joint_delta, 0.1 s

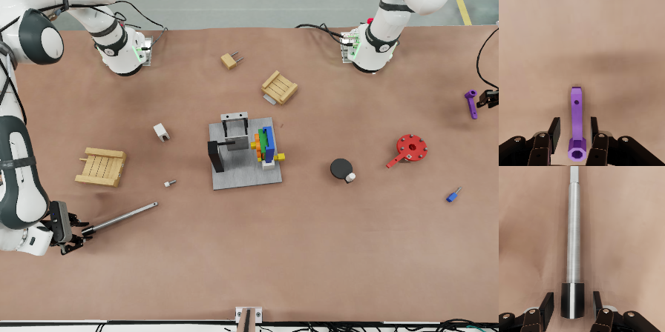R joints -5 60 -2 -63 19 113 -129, 727 -545 20, -13 29 -95, 91 40 -1, 48. L joints -69 -23 121 -138 44 136 22, 269 899 64, -17 1 -99, -7 -100 0, 38. Camera 827 30 932, -34 -2 -94, 0 100 -2

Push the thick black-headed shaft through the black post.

R501487503473503523496501 L500500500500500500500499
